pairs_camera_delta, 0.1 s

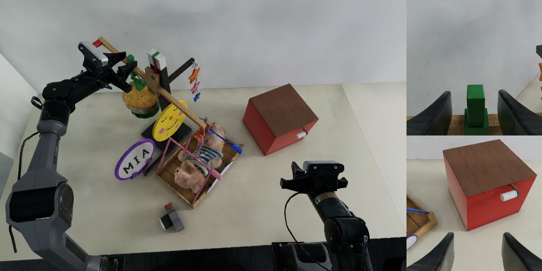R 281 87 662, -1 -48 88, 100 -1 1, 40. L -222 -221 693, 60 -60 52, 75 64 -13, 38. Camera 895, 2 -48 -88

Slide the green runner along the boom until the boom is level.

R: position x=+0 y=+0 z=+0 rotation rx=+0.0 ry=+0.0 rz=+0.0 grip=+1 | L: position x=+4 y=-3 z=+6 rotation rx=-0.7 ry=-0.1 rz=-0.1 grip=+1
